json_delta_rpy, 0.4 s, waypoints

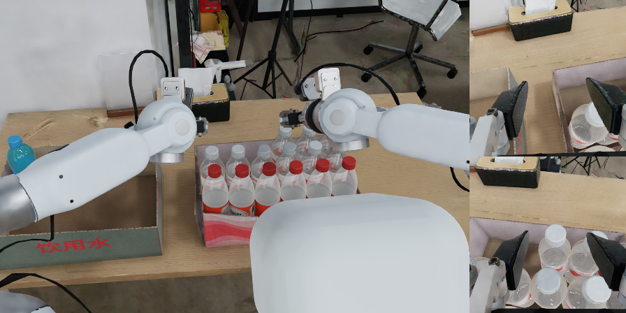R 691 -119 298, 79 10 -60, 12 -99 -1, 52. L 689 127 292, 78 -10 -62, -13 -99 0, 53. Camera -178 116 986, 73 -8 -67, -11 -99 0

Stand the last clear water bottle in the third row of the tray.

{"right": {"position": {"x": -4.4, "y": 0.7, "z": -9.8}, "rotation": {"roll": -0.5, "pitch": 1.1, "yaw": 0.3}, "grip": 0.54}, "left": {"position": {"x": -0.2, "y": 0.0, "z": -0.5}, "rotation": {"roll": 0.0, "pitch": 0.1, "yaw": -0.8}}}
